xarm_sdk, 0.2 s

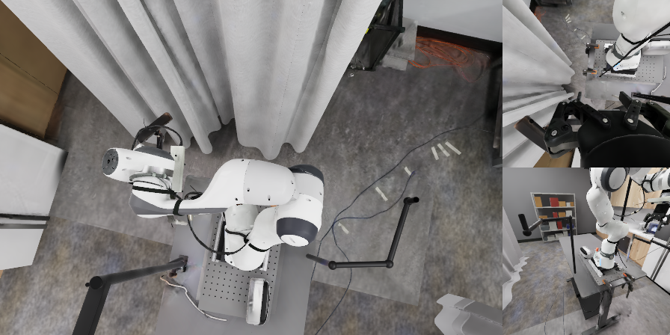R 138 239 394, 9 -37 -92, -99 -10 -6, 88. Camera -9 -26 1604, 18 3 -98, 17 -98 0
arm.set_servo_cartesian([138.0, 239.2, 393.7, -176.5, -22.3, -85.5])
arm.set_gripper_position(846)

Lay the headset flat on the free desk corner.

arm.set_servo_cartesian([127.4, 225.0, 398.2, -175.1, -25.8, -82.0])
arm.set_gripper_position(850)
